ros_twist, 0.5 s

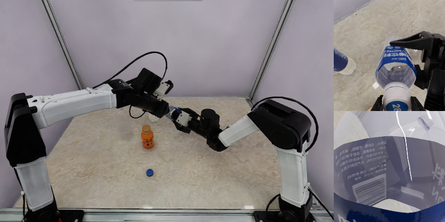R 411 -43 132, 71 70 -9, 54 -46 70, 64. L 349 15 220, 54 -47 -70, -66 -75 0, 29. Camera -173 -1 652, 76 1 -65, 1 -100 -1

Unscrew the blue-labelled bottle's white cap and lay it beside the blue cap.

right_twist: {linear: {x: 0.002, y: -0.001, z: -0.001}, angular: {x: 0.00, y: 0.00, z: 0.00}}
right_gripper: {position: 0.053}
left_twist: {linear: {x: -0.015, y: 0.015, z: 0.021}, angular: {x: -0.57, y: 0.52, z: 0.78}}
left_gripper: {position: 0.018}
